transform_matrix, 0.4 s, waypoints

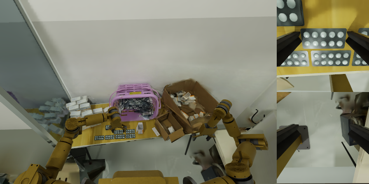R 358 -466 134, -2 0 -100, -1 -100 0, 91. L 503 178 -1, 5 0 -100, 3 -100 0, 84. Camera -84 -6 1234, 65 0 -76, -1 -100 -1
right matrix: 1.000 -0.013 -0.018 0.358 -0.013 -1.000 0.002 -0.466 -0.018 -0.001 -1.000 0.134; gripper: 0.091
left matrix: 0.998 0.033 0.047 0.503 0.033 -0.999 0.004 0.178 0.047 -0.002 -0.999 -0.001; gripper: 0.084

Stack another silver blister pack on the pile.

left matrix: 0.998 0.035 0.046 0.505 0.035 -0.999 0.002 0.178 0.046 -0.001 -0.999 -0.001; gripper: 0.078
